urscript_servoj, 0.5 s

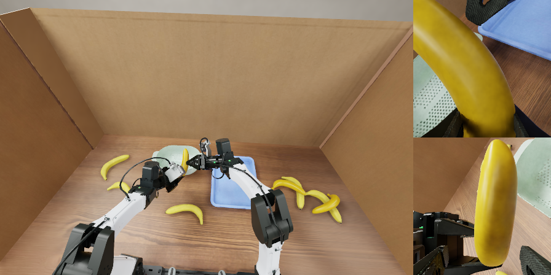R joints 23 112 86 -11 -56 24, 412 69 233, 11 93 -34, 54 -34 -77, 58. L joints -8 82 44 3 28 37, 384 123 173, 66 -55 -50, -73 -62 -29, 35. Camera -49 -19 901, 69 3 -72, 6 -100 2
servoj([0.4058, 1.9571, 1.5078, -0.1877, -0.9735, 0.4105]) # right
rq_move(93) # right
servoj([-0.1344, 1.4341, 0.7756, 0.0450, 0.4879, 0.6538]) # left
rq_move(157) # left

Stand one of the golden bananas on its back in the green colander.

servoj([0.4827, 2.0246, 1.5722, -0.1795, -0.8324, 0.4654]) # right
rq_move(95) # right
servoj([-0.1370, 1.4341, 0.7756, 0.0450, 0.4879, 0.6524]) # left
rq_move(255) # left
